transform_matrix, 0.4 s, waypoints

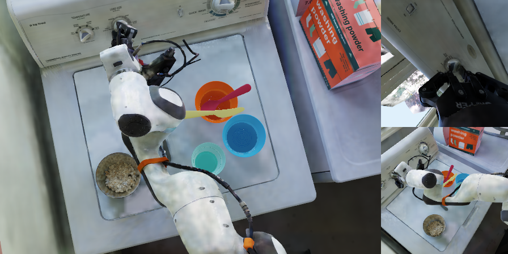R 928 258 115, 85 2 -52, -42 62 -66, 29. Camera 485 161 1155, 14 -3 -99, -22 -98 0
matrix: -0.304 -0.421 0.854 0.928 -0.787 0.617 0.024 0.258 -0.537 -0.665 -0.519 0.115; gripper: 0.029

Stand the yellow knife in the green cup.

matrix: -0.312 -0.422 0.851 0.929 -0.795 0.607 0.009 0.249 -0.520 -0.674 -0.525 0.114; gripper: 0.030
